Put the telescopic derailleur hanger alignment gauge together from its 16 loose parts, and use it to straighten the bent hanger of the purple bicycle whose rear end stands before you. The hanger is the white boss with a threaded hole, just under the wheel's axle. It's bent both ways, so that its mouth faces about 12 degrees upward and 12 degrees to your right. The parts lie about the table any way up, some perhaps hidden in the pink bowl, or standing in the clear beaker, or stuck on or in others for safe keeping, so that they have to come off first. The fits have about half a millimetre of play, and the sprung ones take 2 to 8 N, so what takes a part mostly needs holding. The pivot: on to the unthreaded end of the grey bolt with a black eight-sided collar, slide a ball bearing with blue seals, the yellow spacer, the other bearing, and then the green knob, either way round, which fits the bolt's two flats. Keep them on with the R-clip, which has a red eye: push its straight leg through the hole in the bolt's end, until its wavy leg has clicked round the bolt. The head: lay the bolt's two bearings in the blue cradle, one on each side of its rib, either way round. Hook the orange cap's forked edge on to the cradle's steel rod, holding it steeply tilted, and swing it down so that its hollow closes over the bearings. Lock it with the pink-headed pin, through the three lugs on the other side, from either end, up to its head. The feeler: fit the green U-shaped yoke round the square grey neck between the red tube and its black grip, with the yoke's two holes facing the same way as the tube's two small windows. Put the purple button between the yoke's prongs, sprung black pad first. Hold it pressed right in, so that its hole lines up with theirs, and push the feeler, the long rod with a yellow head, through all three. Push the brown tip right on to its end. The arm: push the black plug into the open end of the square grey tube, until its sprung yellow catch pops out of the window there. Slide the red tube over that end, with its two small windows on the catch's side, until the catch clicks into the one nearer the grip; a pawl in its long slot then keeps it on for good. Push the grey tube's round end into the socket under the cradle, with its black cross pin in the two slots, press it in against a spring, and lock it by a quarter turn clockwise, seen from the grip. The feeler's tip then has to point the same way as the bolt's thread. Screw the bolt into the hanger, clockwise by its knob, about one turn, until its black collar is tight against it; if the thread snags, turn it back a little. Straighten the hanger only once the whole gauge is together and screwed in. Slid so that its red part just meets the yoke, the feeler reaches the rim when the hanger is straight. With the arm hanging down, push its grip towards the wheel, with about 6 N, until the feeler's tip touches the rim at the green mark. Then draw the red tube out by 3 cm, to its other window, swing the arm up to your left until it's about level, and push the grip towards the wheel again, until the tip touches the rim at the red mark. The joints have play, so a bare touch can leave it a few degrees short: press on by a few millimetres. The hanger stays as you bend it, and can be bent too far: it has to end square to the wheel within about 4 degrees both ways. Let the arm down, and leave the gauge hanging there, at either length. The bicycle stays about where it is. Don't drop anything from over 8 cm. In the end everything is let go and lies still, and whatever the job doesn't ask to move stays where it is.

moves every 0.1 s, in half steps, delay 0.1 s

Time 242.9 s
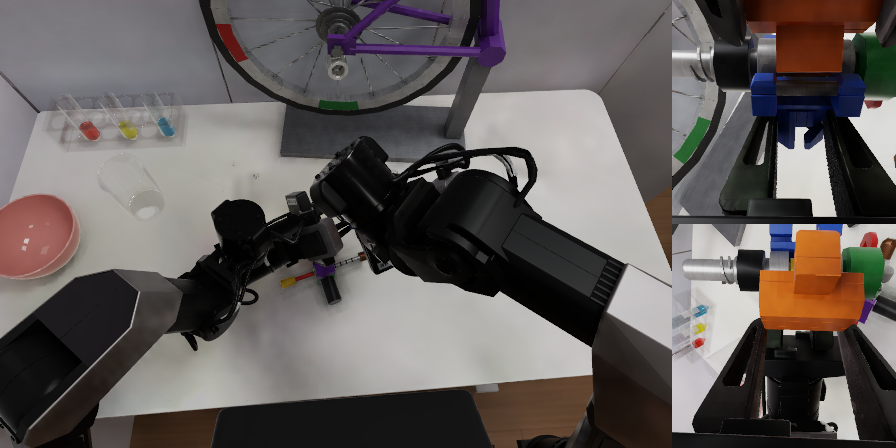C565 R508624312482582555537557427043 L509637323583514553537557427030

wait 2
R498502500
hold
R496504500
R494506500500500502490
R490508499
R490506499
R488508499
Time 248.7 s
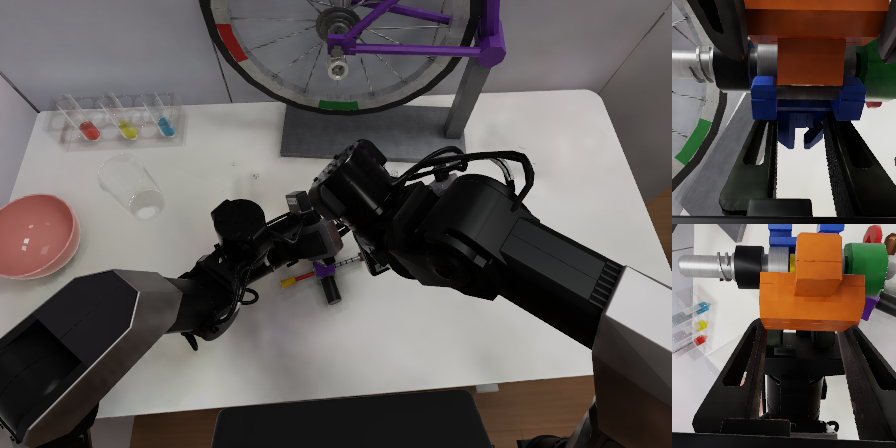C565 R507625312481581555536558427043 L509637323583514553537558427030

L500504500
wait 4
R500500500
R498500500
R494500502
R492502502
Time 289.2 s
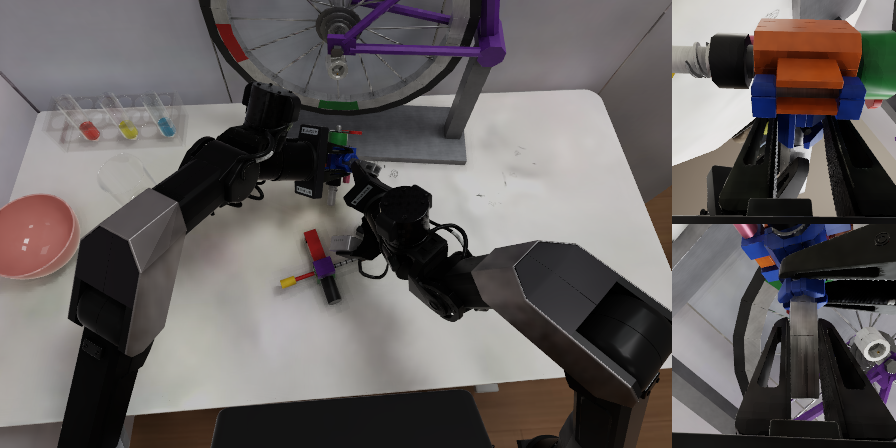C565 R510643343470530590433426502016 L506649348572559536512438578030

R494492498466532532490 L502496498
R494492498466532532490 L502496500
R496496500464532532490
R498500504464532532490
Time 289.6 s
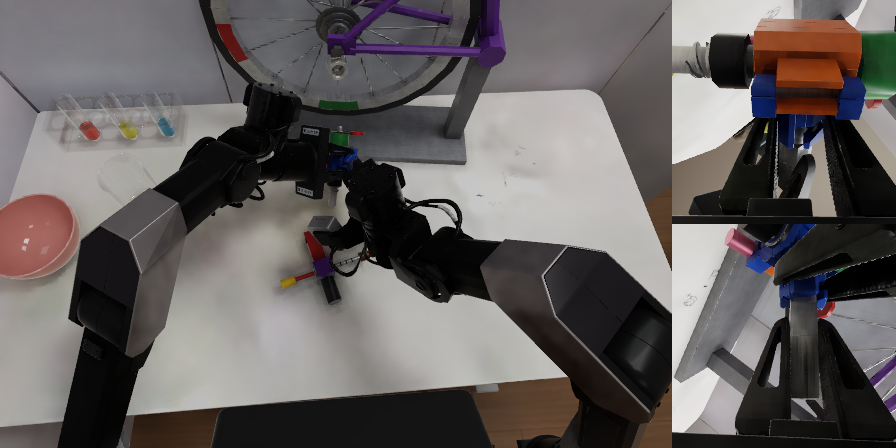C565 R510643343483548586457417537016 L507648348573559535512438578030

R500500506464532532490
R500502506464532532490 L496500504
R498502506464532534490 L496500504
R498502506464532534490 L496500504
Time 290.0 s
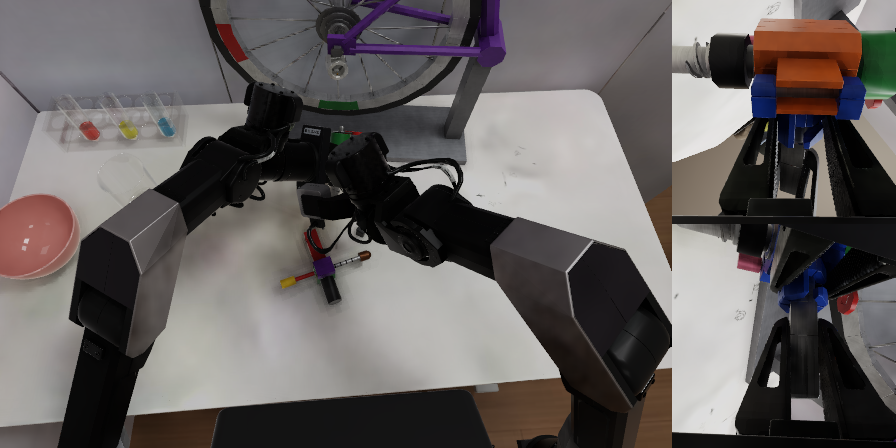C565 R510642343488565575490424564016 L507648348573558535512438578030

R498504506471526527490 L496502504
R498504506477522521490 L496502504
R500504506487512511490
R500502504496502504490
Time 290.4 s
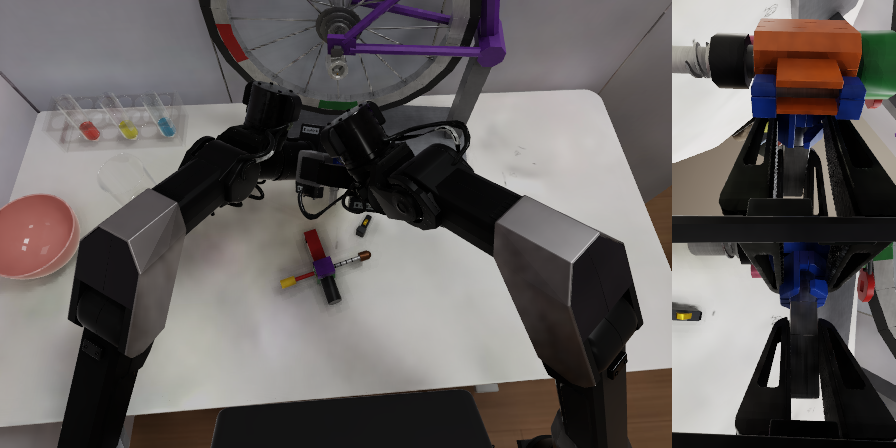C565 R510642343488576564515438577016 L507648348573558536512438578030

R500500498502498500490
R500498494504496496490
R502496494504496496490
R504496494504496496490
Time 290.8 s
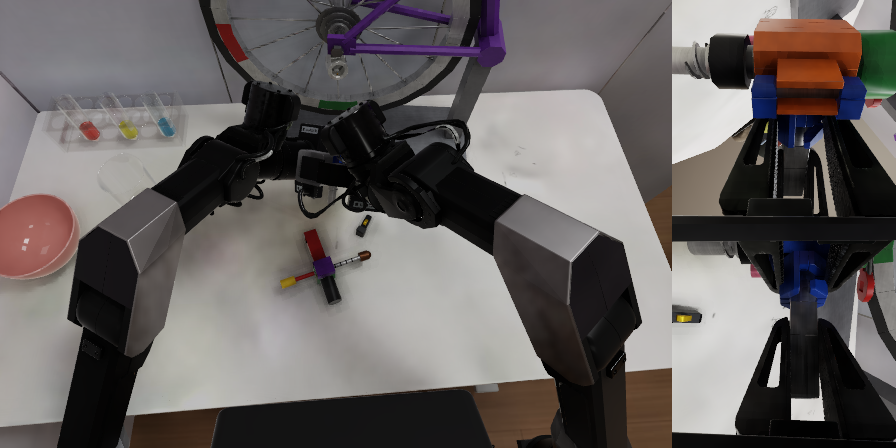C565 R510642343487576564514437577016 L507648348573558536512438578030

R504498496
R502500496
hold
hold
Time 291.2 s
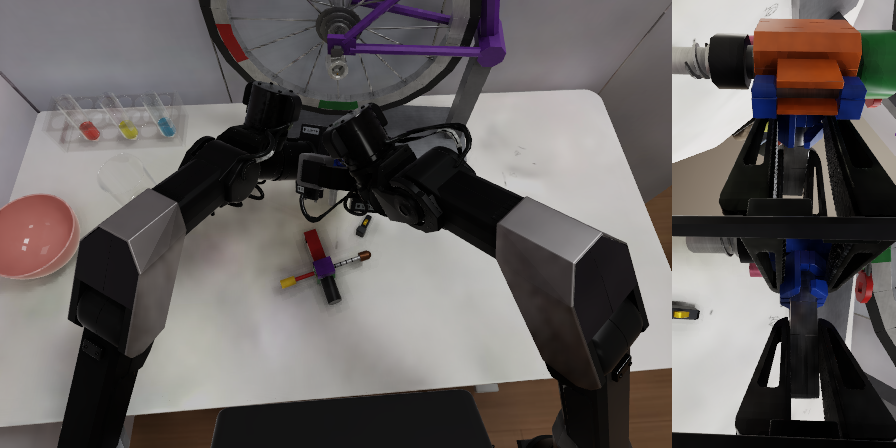C565 R511642343487575565512436576016 L507648348573558535512438578030

R502500498498500500514
R502500498498500500509
R500502498500500500506
R500502500
hold
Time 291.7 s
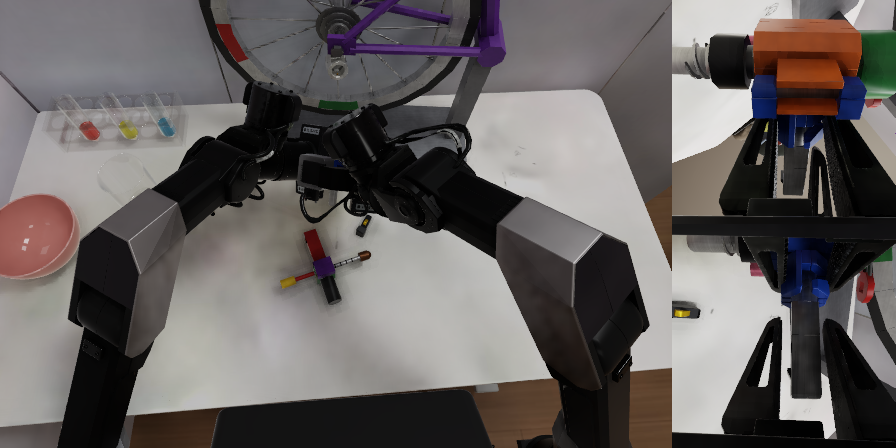C565 R511642343488575565512436576025 L507648348573558535512438578030

hold
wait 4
R498486492
R497474486500502502500
R491462478500510506500
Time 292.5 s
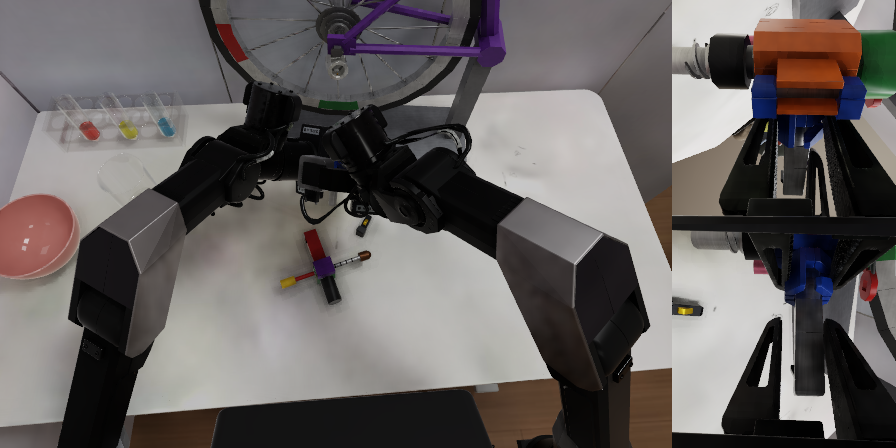C565 R511642342488576564512437577025 L507648348573558535512438578030

R489456473500516508500
R489482473499534518500
R493508480497554526500
R495522480493562528500
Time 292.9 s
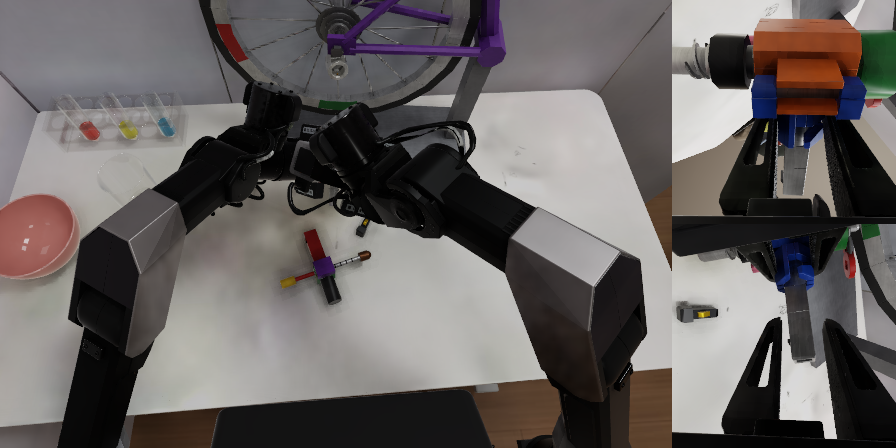C565 R510635337493575566536440572025 L507648348573558535512438578030

R493530480490566530500
R493536480490568530507 L490494497498498500490
R495540482491568528507 L482490495
R493556482491568528516 L447470487494494498490
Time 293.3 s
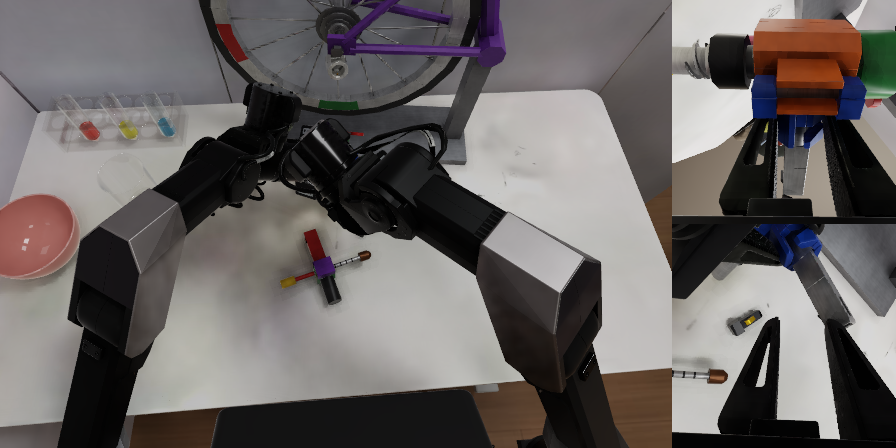C565 R511638333507578562580459544029 L507649347573559535512439578030

R493570484490568530512 L413450481490490493490
R497582484489568527513 L396446489488486491490
R501586484489570527507 L396454497488486491490
R501584484489568527500 L412490531484486493490
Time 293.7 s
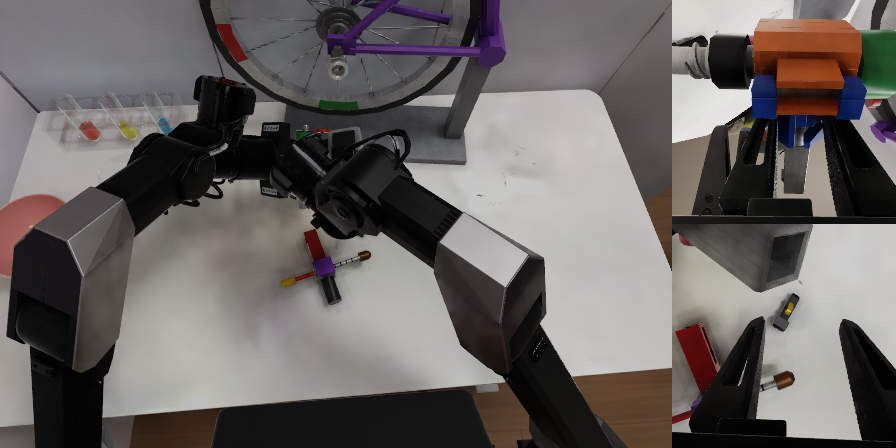C565 R511649329516584551598483497047 L491642345573559535505444583030

R503584484489566527500 L424518566482484493490
R505562488491548520500 L449522565488488493490
R506544492493530512500 L466526544490492495490
R504522496498516506500 L485510517496498496490
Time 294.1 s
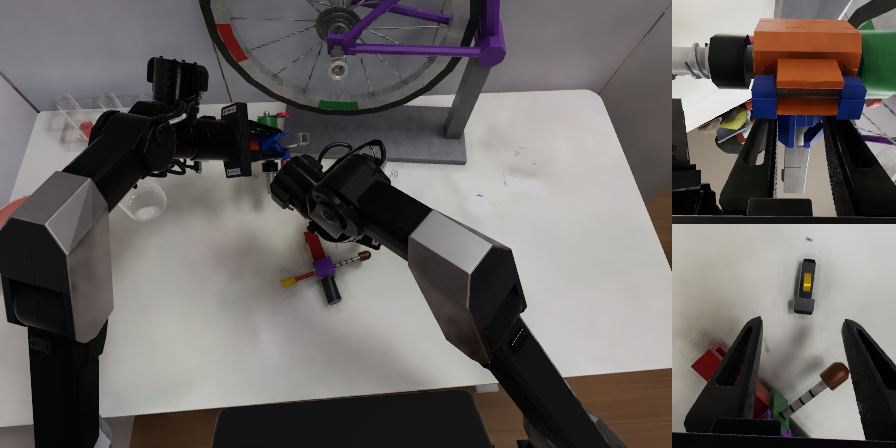C565 R510662326518590539591500458049 L477644355571560536495453588030

R504508498 L500494506
L502492500
L502494498
L500494498
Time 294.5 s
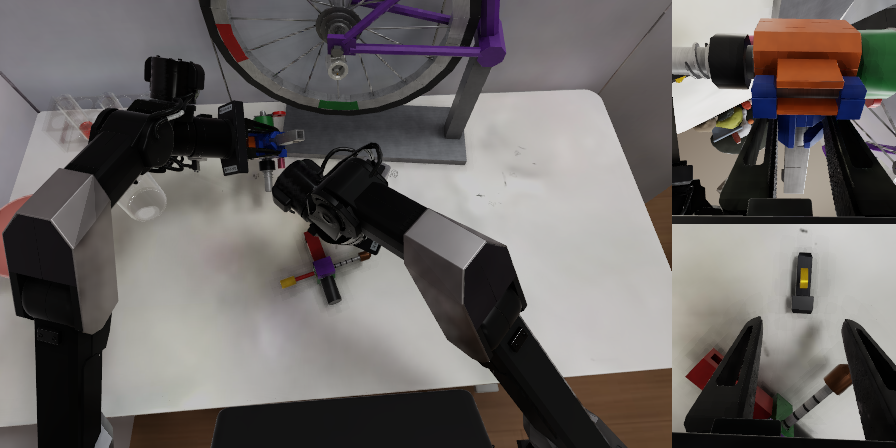C565 R511664325519591537589500455049 L476645356572559536494454588030

L500494498
L500494498
L502494498
hold
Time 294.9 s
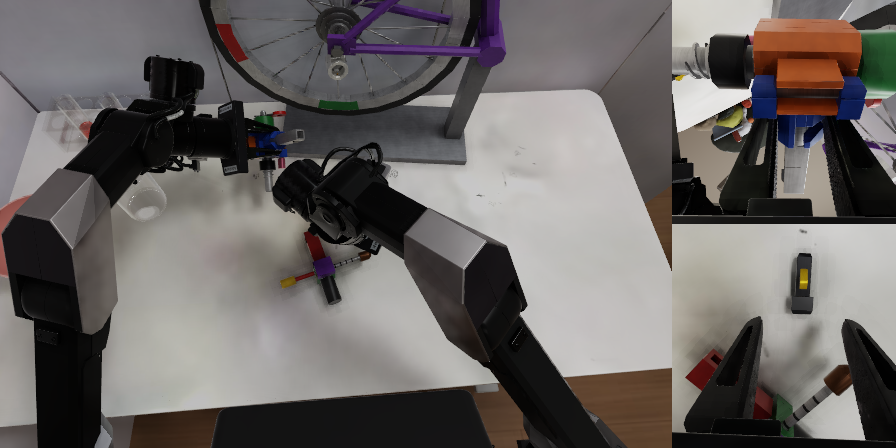C565 R511664325519591537589500454049 L477645356572559536494454588030

hold
hold
hold
R500512502500500498485
R502524502500500496485
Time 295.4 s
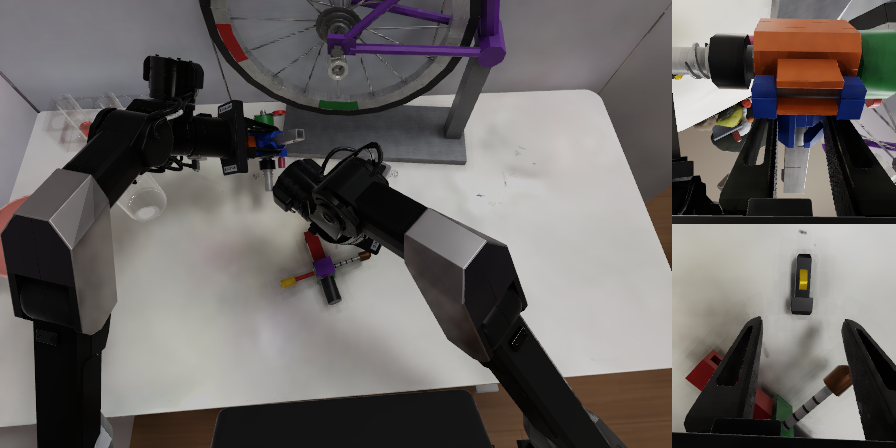C565 R511664325519591537589500454045 L477644356573559536494454588030

R504532502500502494491
R506530502
R504528502
R506524502
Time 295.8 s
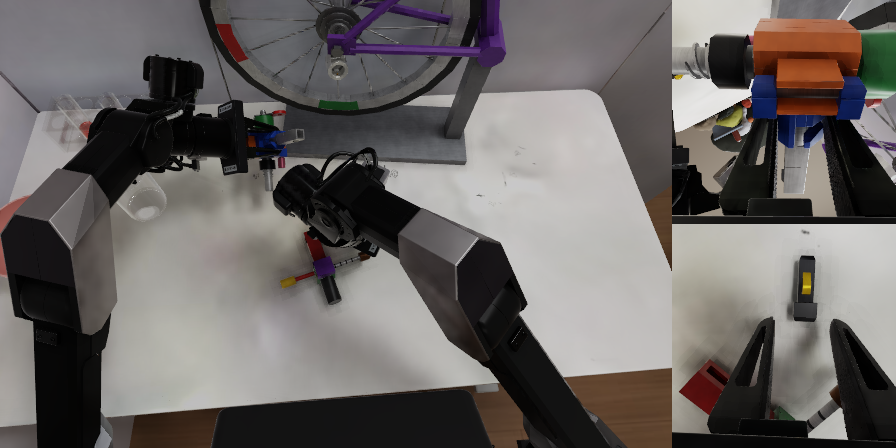C565 R511668326520590538589500453034 L477644356573559536494454588030

R504518502498500496500
R504516504
R504520504
R506520506
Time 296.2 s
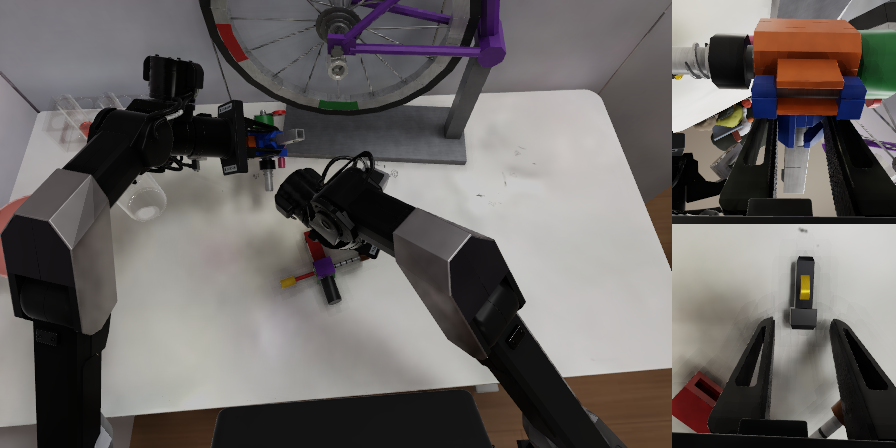C565 R511671326521590537588499453034 L477644356573559536494454588030

R506514504
R504508502
R502504500500498498466
R500504500500498498466
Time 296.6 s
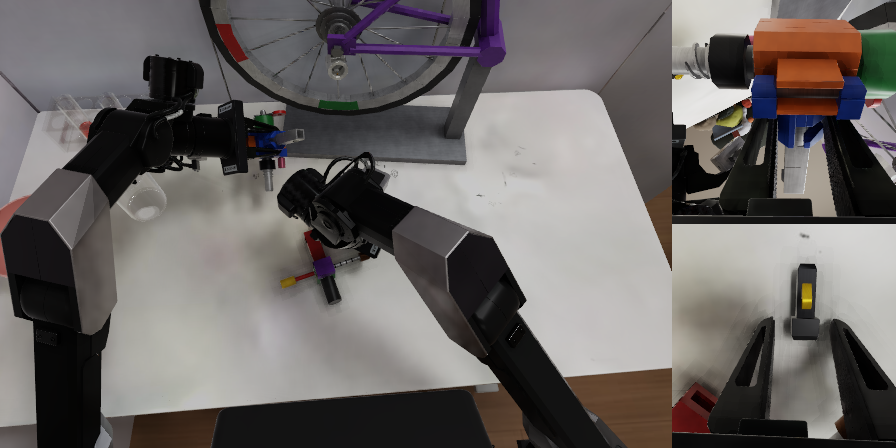C565 R512673327521590537588499453026 L477644356573559536494454588030

R500502500500498498481
R500502500500498498485
R500502500500500498486
R500500500500500498486
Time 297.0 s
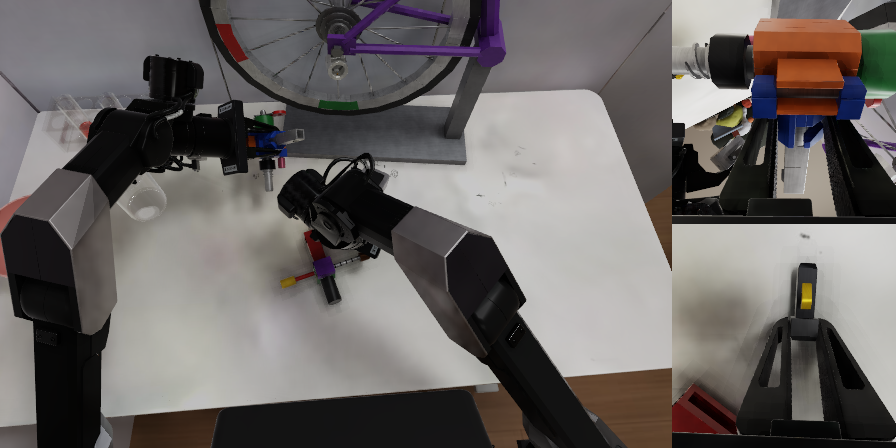C565 R512673327522590537589498454015 L477644356573559536494454588030

hold
hold
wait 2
R498486498 L520498493508508500490
R496470498 L539496484516516501490
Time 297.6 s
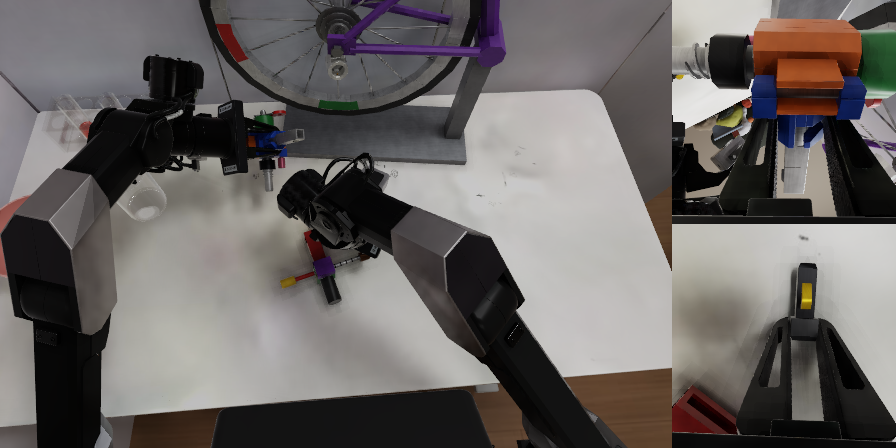C565 R512673327523590537589497454015 L477644356573559536494453588030

R498438494502494506490 L582494468534530498490
R505416490501490512490 L610494456546542496490
R518394467497474524490 L627498445550548497490
R529384449494460532490 L631502447552548497490
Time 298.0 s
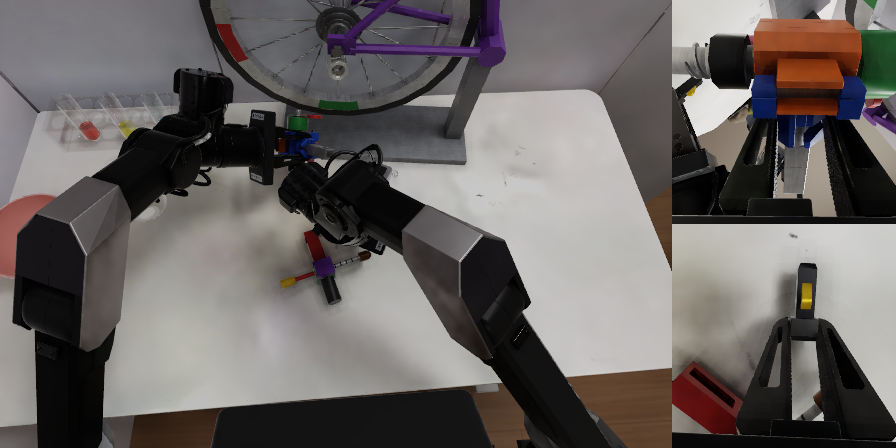C565 R513666325518592535592497460015 L493643350581548533512431572030

R545364434496454538490 L623500452550546497490
R546348432498450546490 L619500454546544496490
R548352430498452544490 L580506472530528498490
R551366439500460540490 L545504486518514497490
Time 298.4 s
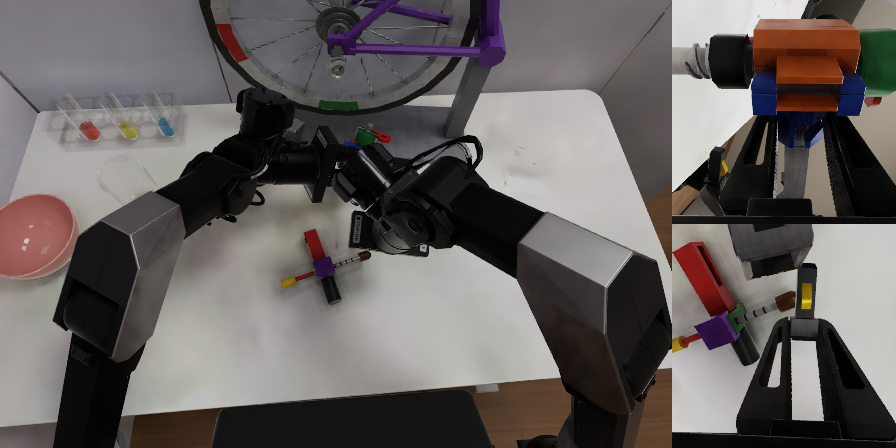C565 R518647312486596526599516495015 L516642341591537520527412539030

R533412480503476526490 L516502499508504498490
R517452515503492514490 L504502504
R500488530502498508490 L502504504
R496502530 L500504504
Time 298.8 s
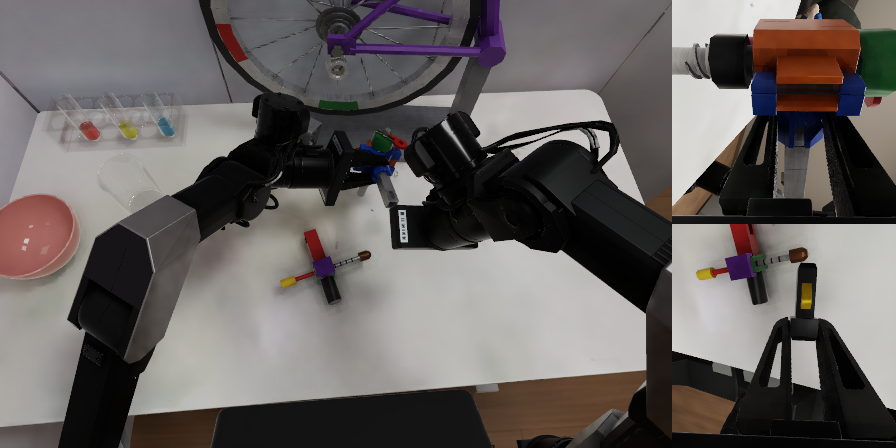C565 R523633308467592522594531511015 L519641340592535518528410533030

R499506520 L500504502
R497502514 L500504502
R498498508 L500504502
R498494504 L500504502
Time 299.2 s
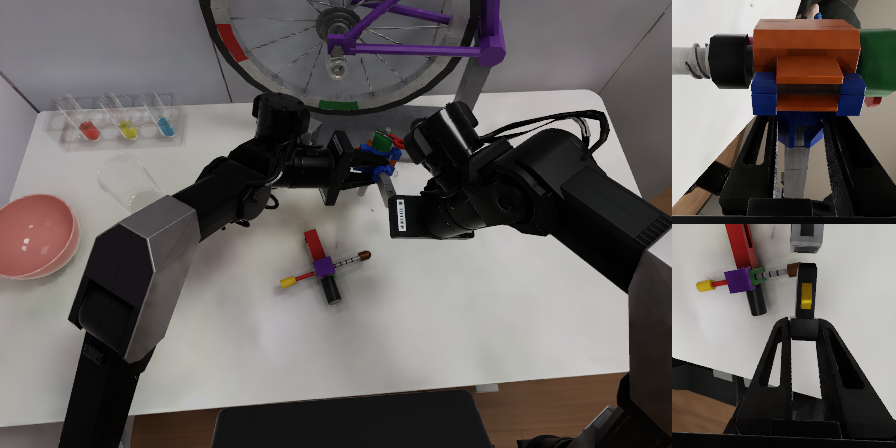C565 R523634311467592521594531510015 L519641340592535518528410533030

R498494500
R498494500
R500494500
R500494500
R500494500
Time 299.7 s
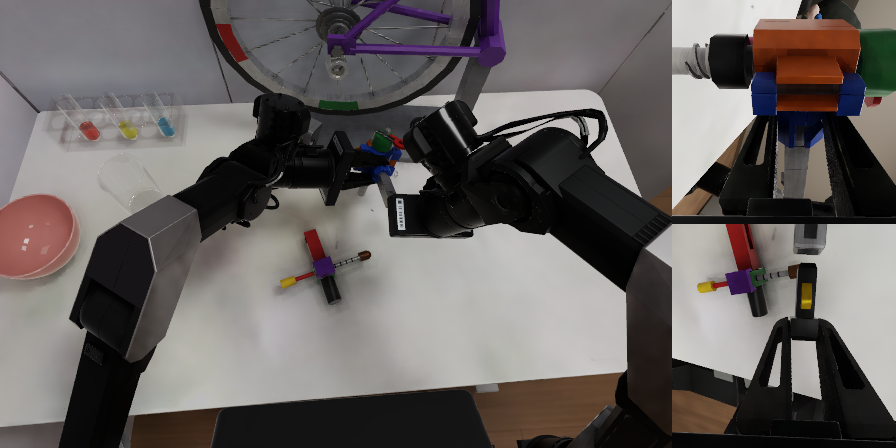C565 R523634311467592521594531510015 L519642340592535519528410532030

hold
R498494496500500498490
R498492492498500494490
R498496500
R498500508
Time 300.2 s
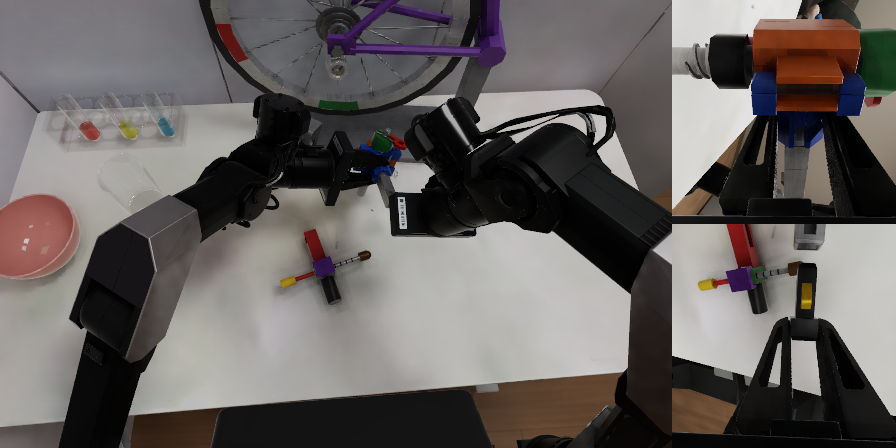C565 R523633311468592521595531510015 L519642340592535519528410532030

R502508508
R502506504
hold
hold
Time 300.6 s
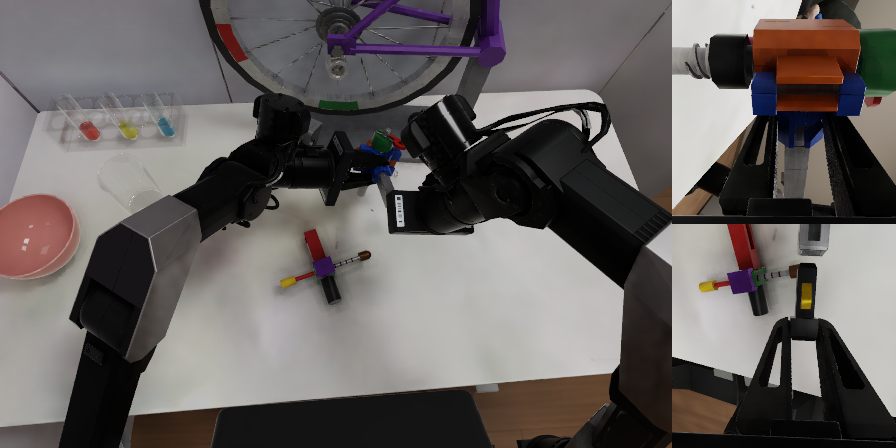C565 R523633312468592521595530511015 L519642340592535519528410532030

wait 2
R500502494
R503502490500500496490
R503502488
R500502498
R500502506
R500502508
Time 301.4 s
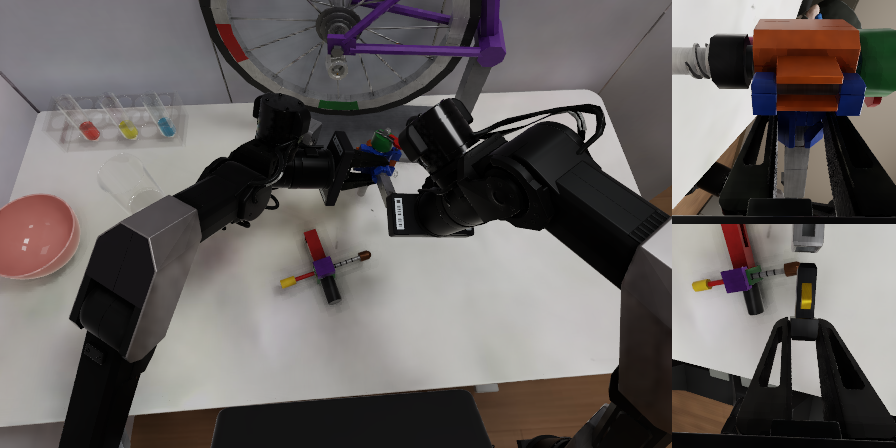C565 R523634311470593521595528510015 L519642340592535519528410532030

R500502504
R500502502
hold
hold
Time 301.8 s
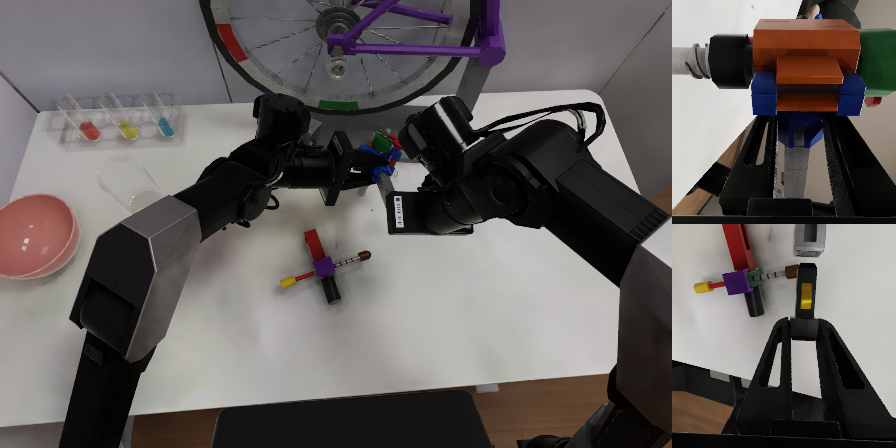C565 R523634312470593521595528511015 L519642340592535519528410532030

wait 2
R500502504
R498502508502500502490
R498504508
R500504506
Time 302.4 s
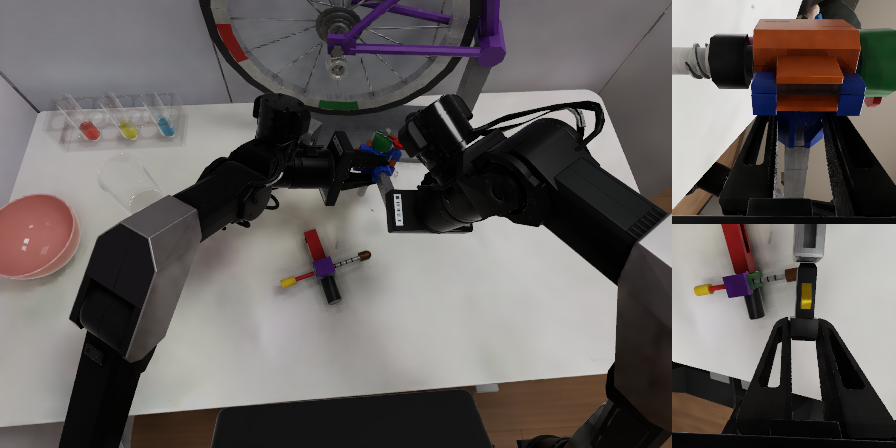C565 R523634313470593522595529511015 L519642340592535519528410532030

R500504506
R499504510
R499506510
R498504508
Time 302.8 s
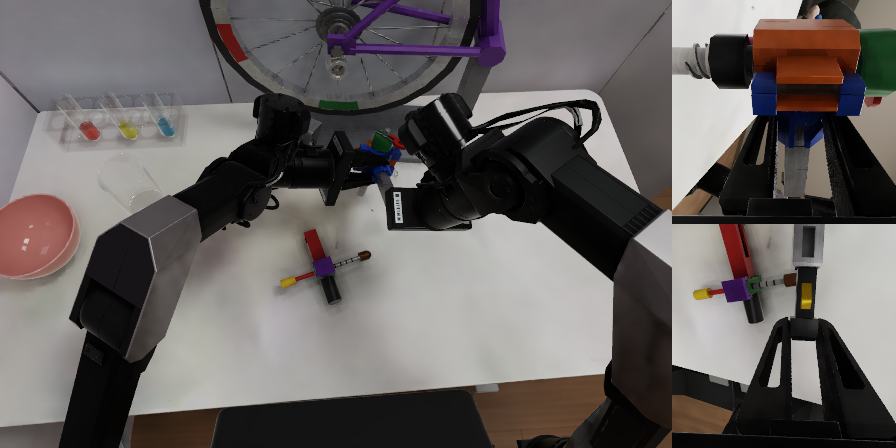C565 R523634314470593522595529511015 L519642340592535519528410532030

R498502504
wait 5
R500500502
R500500504
R499502510500498500490
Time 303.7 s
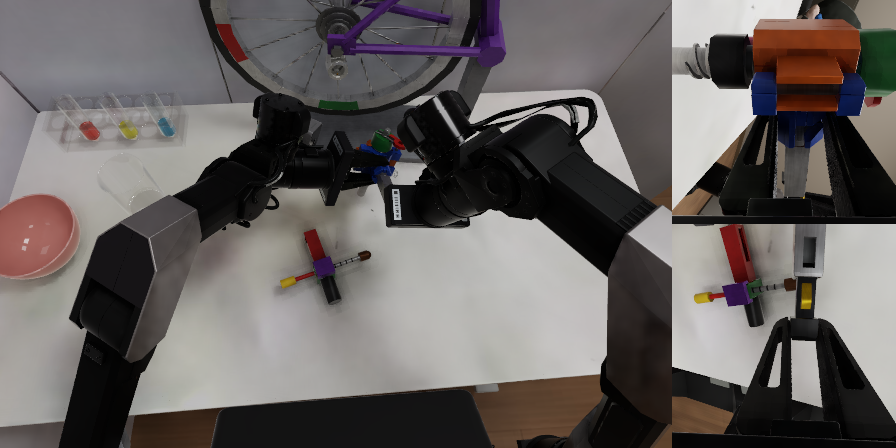C565 R523635315469593522595529511015 L519642340592535519528410532030

R499504514
R497506518
R497506518498498500490
R497506520
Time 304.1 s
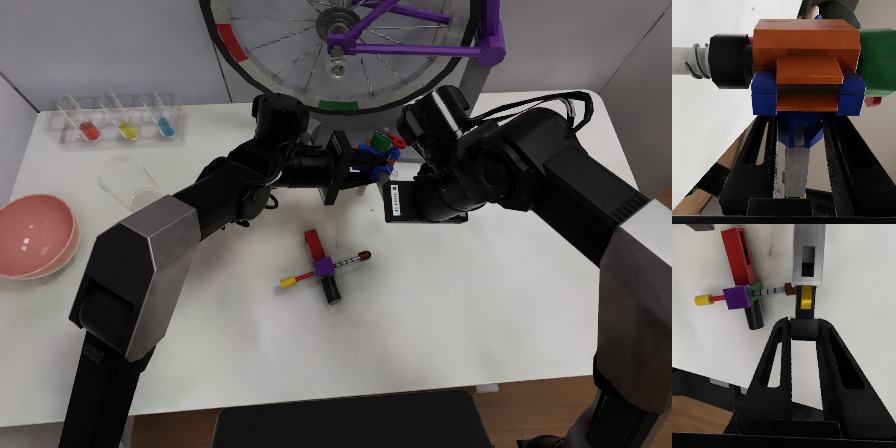C565 R522635317469593521595529512015 L519642341592535519528410533030

R499508524 L502500498
R499510524 L504498496
R499510524 L504498496
R499508522 L504498496
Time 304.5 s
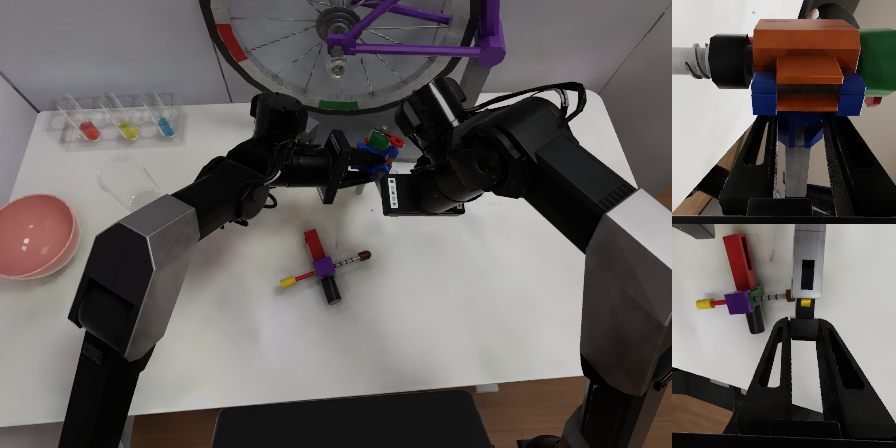C565 R522636319468593519595530513015 L518642341591535520528410533030

R499508522 L504496496
R499506512
R499502510
R500500504
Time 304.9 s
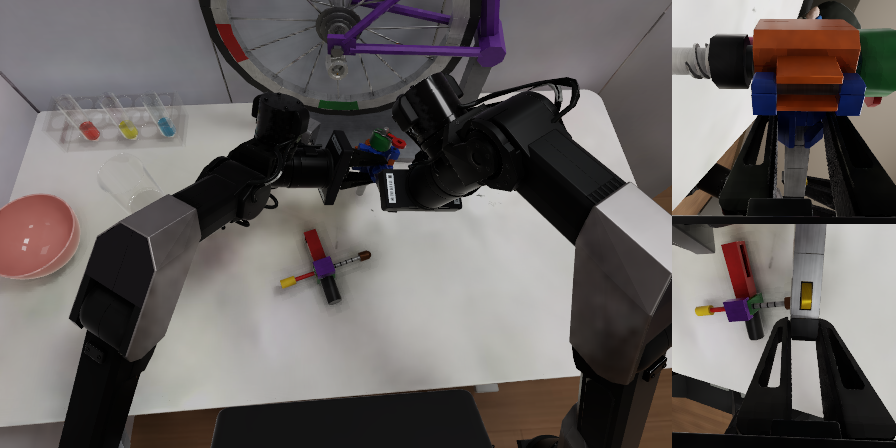C565 R521636321469593519595529513015 L519642341592535519528410533030

R498498498
R498498496
R498496496
R500496498
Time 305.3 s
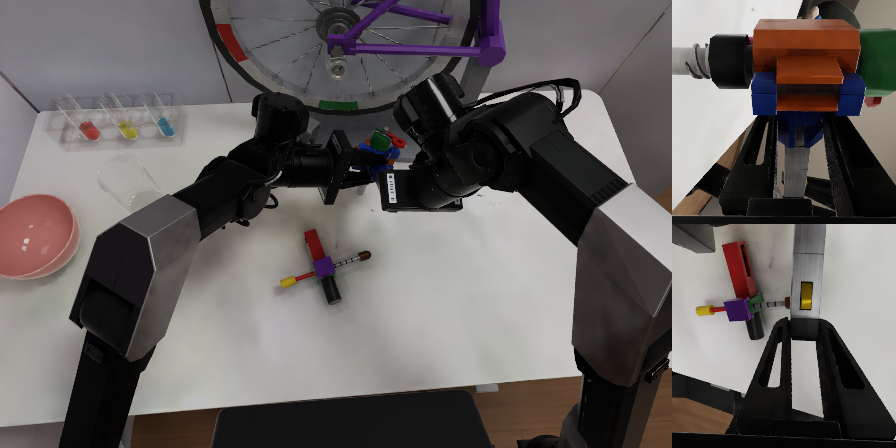C565 R521636321468593519595530512015 L519642341592535519528410533030

hold
hold
hold
hold
hold
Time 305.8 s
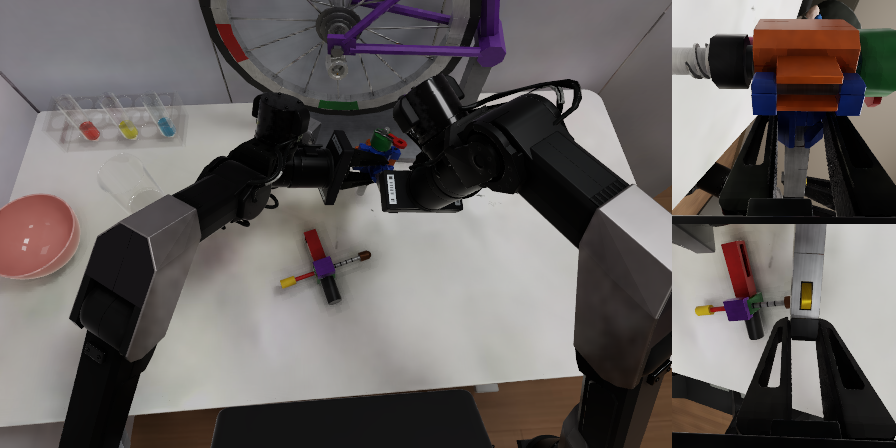C565 R521636321469593520595529512015 L519642340592535519528410533030

hold
R500500502502502500514
R500500500502500500509
R500500500500500500506
R502500496
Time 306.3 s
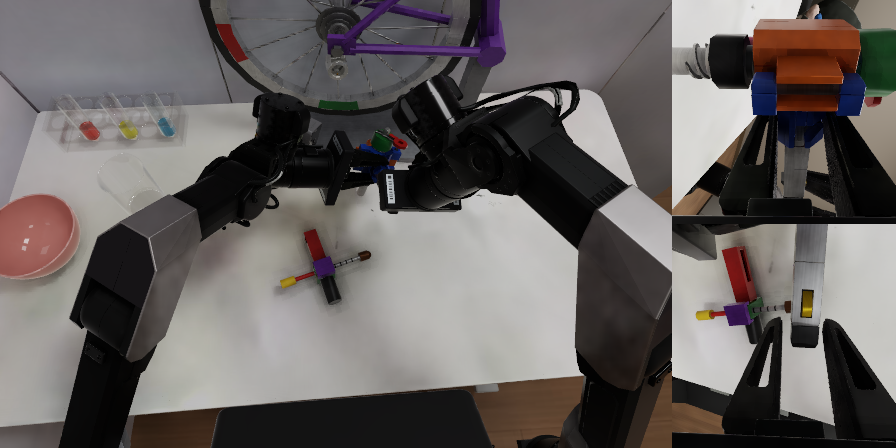C565 R521636321469593521595529512024 L519642340592535518528410533030

hold
hold
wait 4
R506486498
R512472497
